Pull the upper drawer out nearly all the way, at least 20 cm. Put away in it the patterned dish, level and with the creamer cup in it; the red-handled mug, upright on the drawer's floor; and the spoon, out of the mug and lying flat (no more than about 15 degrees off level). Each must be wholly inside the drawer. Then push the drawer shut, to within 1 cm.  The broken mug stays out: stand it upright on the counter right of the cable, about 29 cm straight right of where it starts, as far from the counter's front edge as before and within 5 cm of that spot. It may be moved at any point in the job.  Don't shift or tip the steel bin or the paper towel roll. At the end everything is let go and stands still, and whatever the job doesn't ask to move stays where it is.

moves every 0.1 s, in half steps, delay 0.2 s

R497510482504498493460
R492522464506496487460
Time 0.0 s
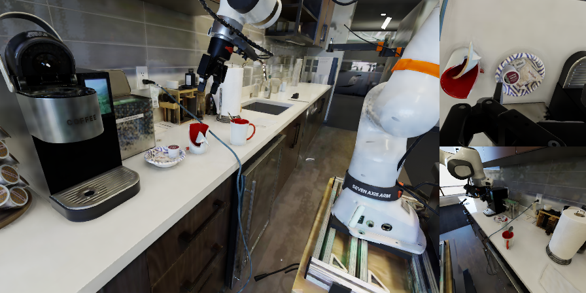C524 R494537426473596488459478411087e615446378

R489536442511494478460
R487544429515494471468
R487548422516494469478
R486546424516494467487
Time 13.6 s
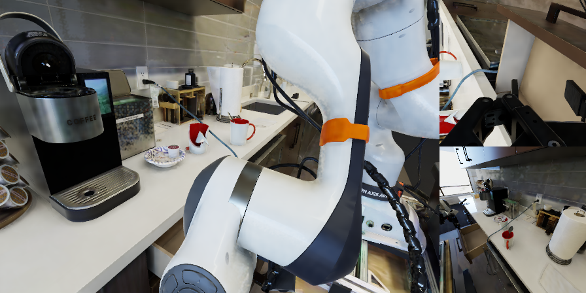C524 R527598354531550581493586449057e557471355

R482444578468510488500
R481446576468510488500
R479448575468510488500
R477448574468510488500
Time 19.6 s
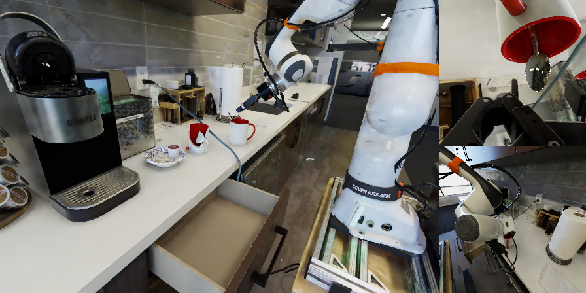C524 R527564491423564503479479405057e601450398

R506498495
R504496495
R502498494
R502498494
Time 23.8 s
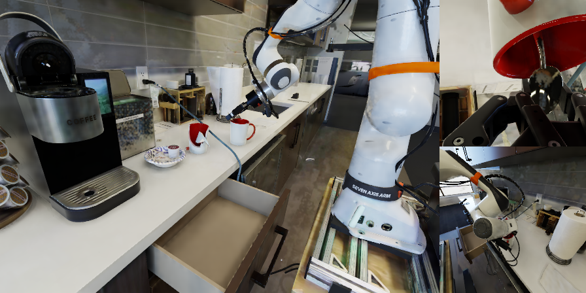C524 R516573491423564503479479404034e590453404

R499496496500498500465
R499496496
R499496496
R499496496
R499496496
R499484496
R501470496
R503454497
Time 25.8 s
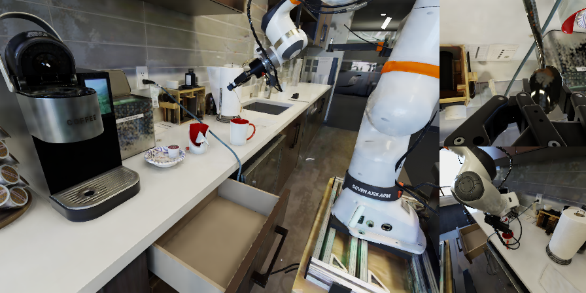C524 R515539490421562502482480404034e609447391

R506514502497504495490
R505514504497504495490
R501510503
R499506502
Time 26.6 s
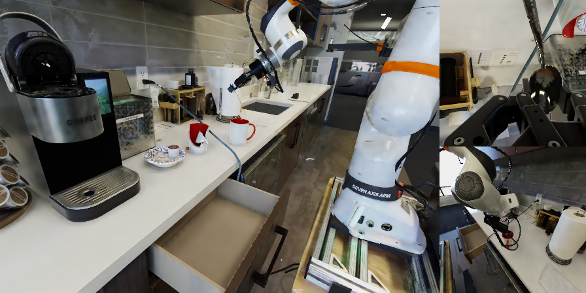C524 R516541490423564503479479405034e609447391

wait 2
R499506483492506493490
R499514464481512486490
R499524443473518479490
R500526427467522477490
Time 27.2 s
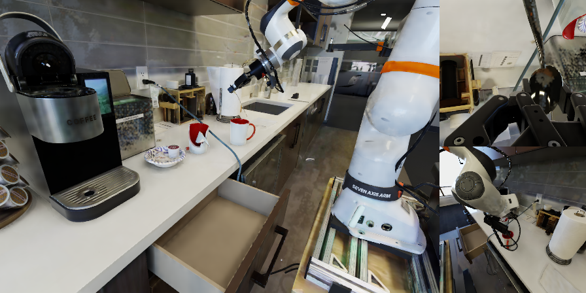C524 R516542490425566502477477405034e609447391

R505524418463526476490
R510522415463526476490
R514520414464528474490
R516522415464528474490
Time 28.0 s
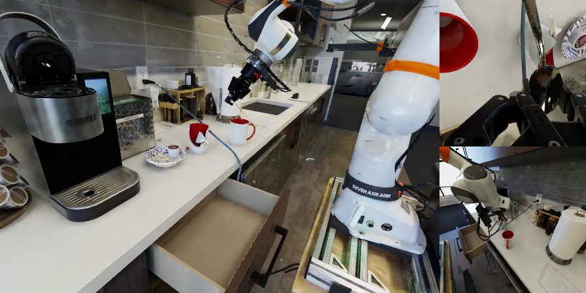C524 R515552470446584493447459426034e611447386

R518530407458528474490
R519530405460528473490
R520534403460528473490
R518536403463530472490
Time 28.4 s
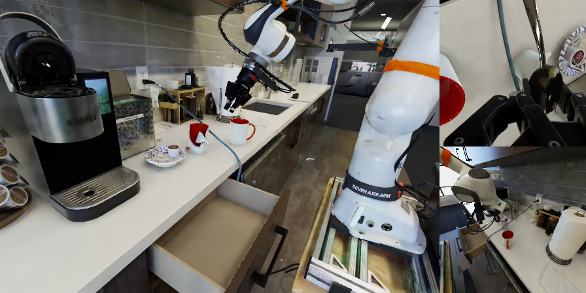C524 R515557459456588484431455444034e610447385

R518540403463530472490
R520542403465530472490
R519546405468530473490
R518550407470530474490
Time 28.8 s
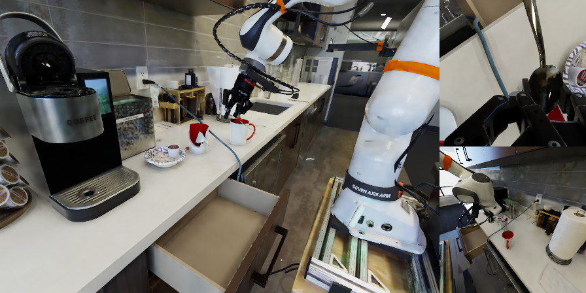C524 R516563446465590475418457463034e609446384

R517552407472530475490
R514552408476530476490
R510554409479532479490
R507554410483532480490
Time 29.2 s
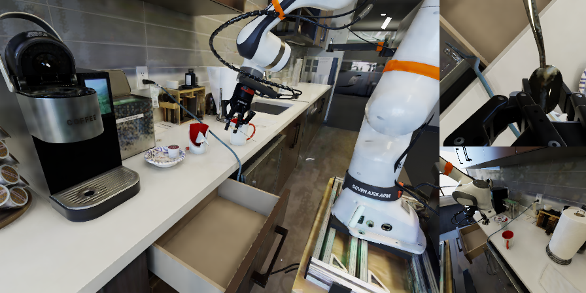C524 R517571433472591469408465481034e607446383

R505558411486532483490
R504560413488532484490
R503562415493532483490
R505562418497532484490
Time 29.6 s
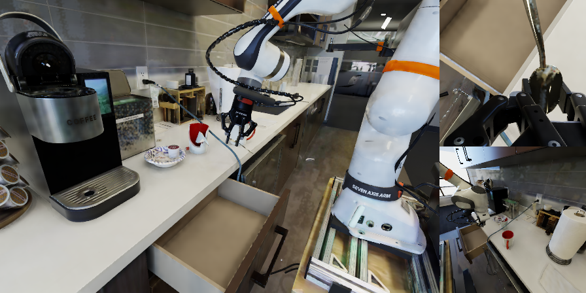C524 R518579421478591466403475497034e605447383

R504564420498530485490
R506566420502530486490
R507568423504530487490
R509570423505530485490
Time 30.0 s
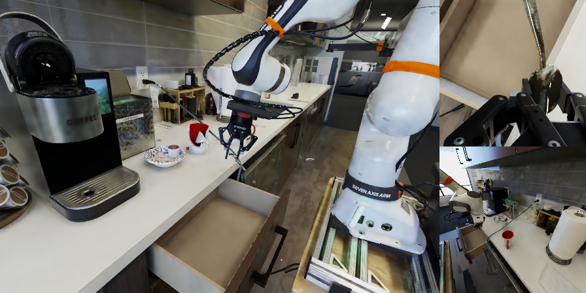C524 R518588410481593469402483510034e602447382

R509570423507528485490
R509570425507528485490
R509572425507528485490
R510572428507528485490
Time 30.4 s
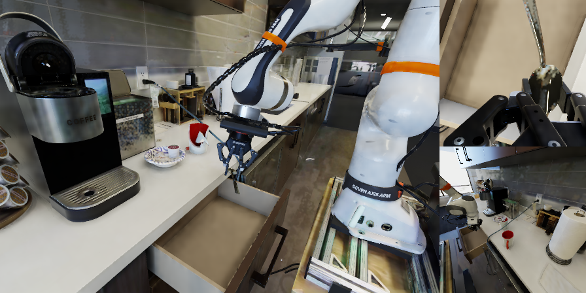C524 R518597399484596476403489522034e596448382

R511576430507528485490
R511578430507528485490
R510580434507526485490
R509582438507524485490
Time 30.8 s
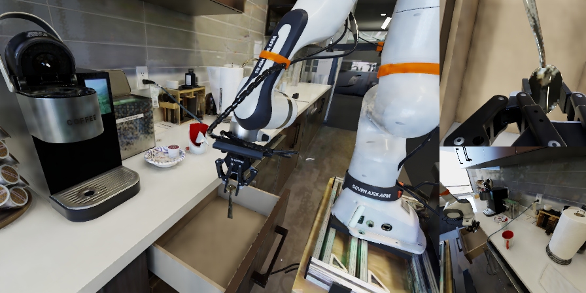C524 R518607389487598483406494534034e587450382

R505586445504520487490
R499588449504516489490
R495592461503512490490
R494598467502510492490
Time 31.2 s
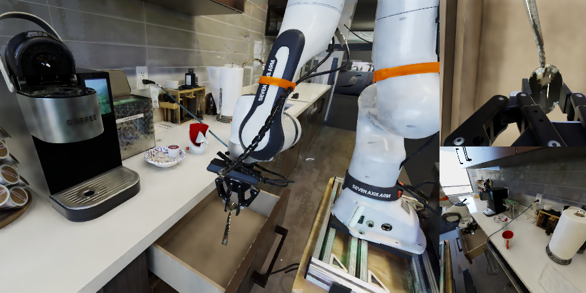C524 R519617379491599488410497543034e574455382

R491598474500508494490
R492592479499506496490
R493580481497506495490
R496568486497506495490
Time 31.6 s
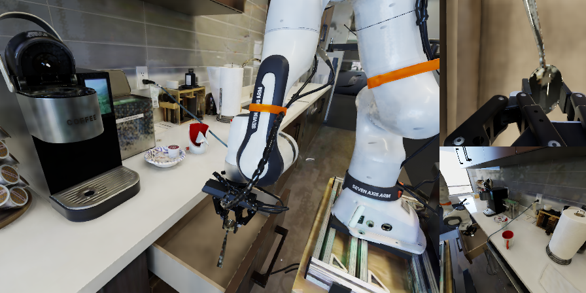C524 R518629373493599490411498546034e561464382

R497554489497504497490
R498542493
R501534496
R504530499
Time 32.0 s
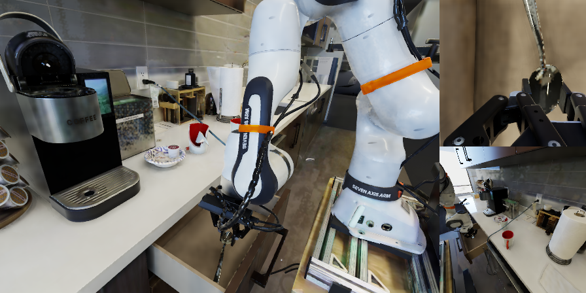C524 R517638370494599490412499547034e552472384

R506528502
R506526502
R507528504
R507528504
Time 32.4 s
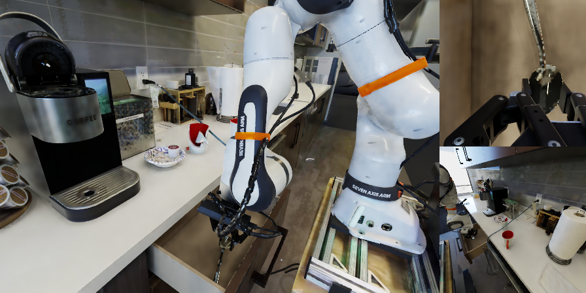C524 R516641369493599490412499548034e548476386

R507522504
R507516504
R507512504
R507508504
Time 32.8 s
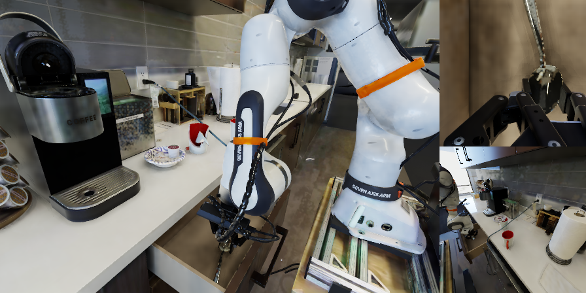C524 R516644369493599490412499548034e547479387

R509506505
R509506505
R508504502
R504502501
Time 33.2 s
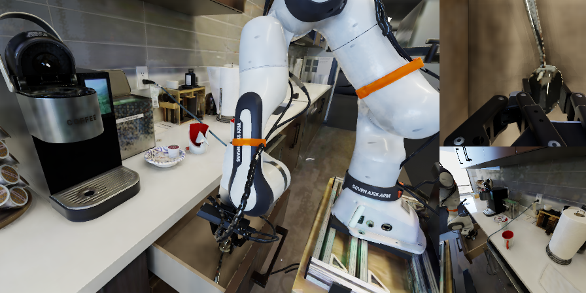C524 R517644370494599490412499548034e546479388

hold
hold
hold
hold
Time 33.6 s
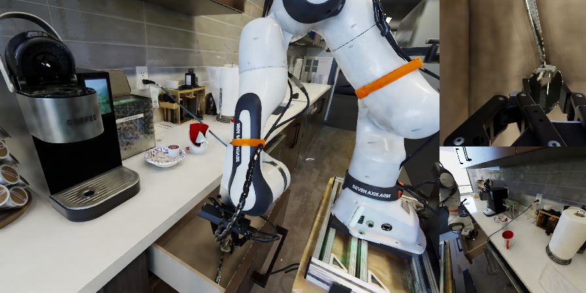C524 R517645370494599489412500547034e546480388

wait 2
R503500499501502498518
R503500499501502498518
R503500499501502498518
R503498499501502498512
R502498501
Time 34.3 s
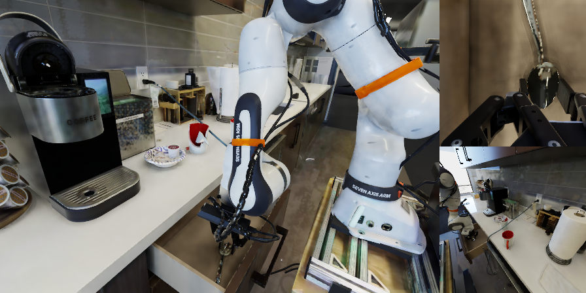C524 R517645370494599489412500547044e546480388

hold
R499498504
R499496502
R499496502
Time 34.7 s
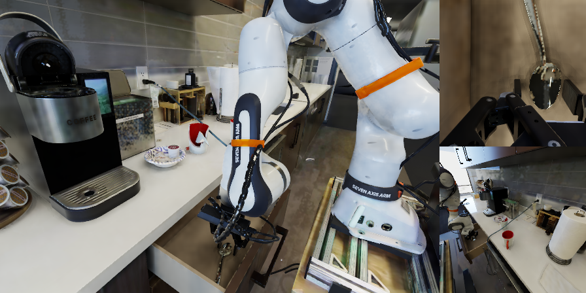C524 R517645370495599489412501548052e546480387

R500496500
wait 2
R502476501
R502454501
R504422508
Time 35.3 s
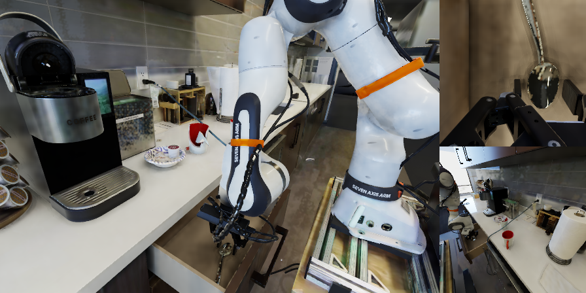C524 R517645370495599489412501548052e546479387

R506398514
R509370524
R513350531
R513340540499492502500
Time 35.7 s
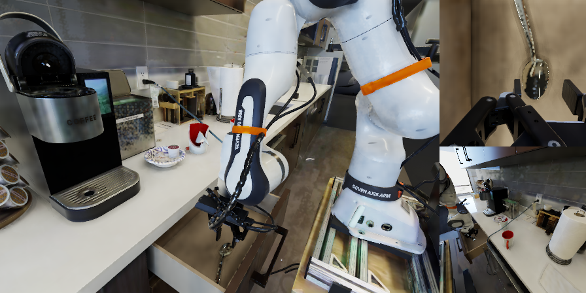C524 R516637371495599489412501548052e553471383

R514336542497486503500
R511350552495474503481
R508366563492464504481
R499390569491456503484
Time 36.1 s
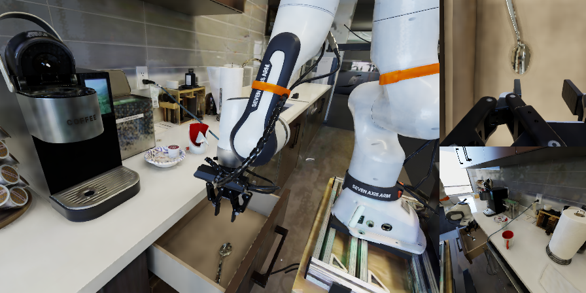C524 R514615376495599488410501545050e574455378

R492412571491448503493
R485426575491446503500
R476436576491444503500
R471440579492442504500
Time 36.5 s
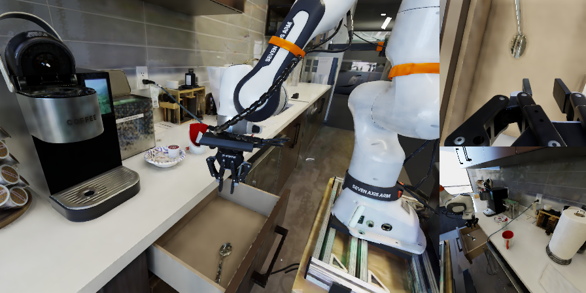C524 R514598384497598480403503526032e593448382

R469442580492442504500
R468444582494442505500
R467448584494442505500
R469454587496442505500
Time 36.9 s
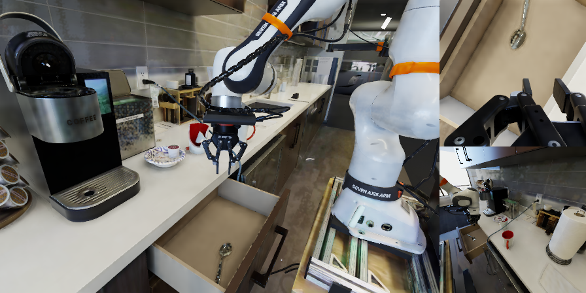C524 R511587392501596472400501499032e597448385

R468460589499442504500
R468472590501442504500
R465480592503442505500
R464490594505442506500
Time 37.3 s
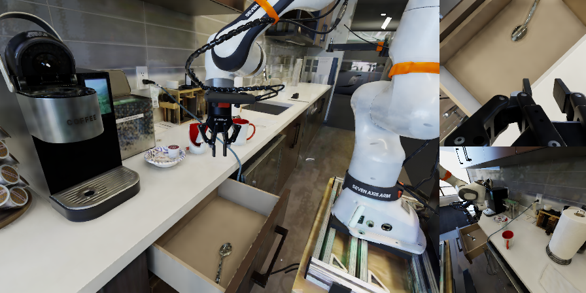C524 R507576400505595468404496473032e597448386

R464496596507442504500
R463500597509442505500
R463504597508442507500
R463508597508444507500
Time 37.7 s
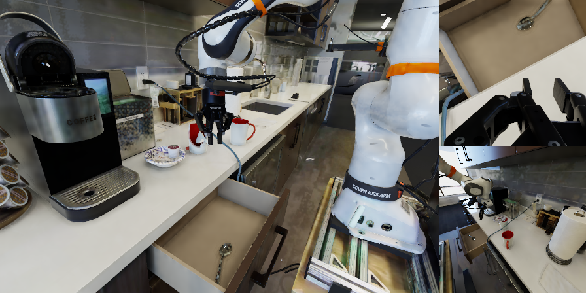C524 R503571409509595469415491448032e594449387

R465510598510444507500
R465512598510444507500
R463512597512442508500
R463512597512442510500
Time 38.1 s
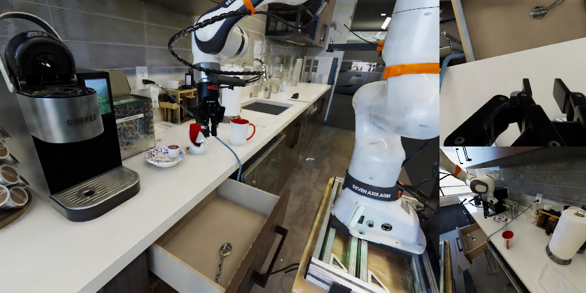C524 R499568418510596473432487428032e589450388

R463512597512442510500
R465512598510442507500
R465514598512442508500
R465514598512442508500
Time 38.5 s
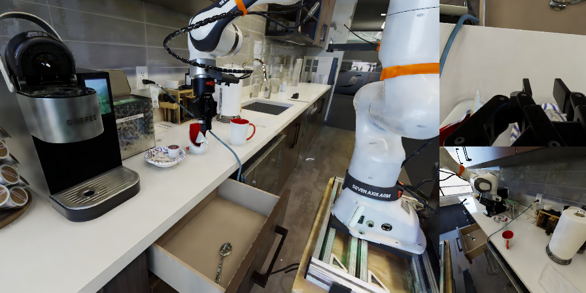C524 R495566428510597478455485412032e585451390

R463514597512442508500
R463514597512442510500
R461514597512442510500
R461516597512442510500
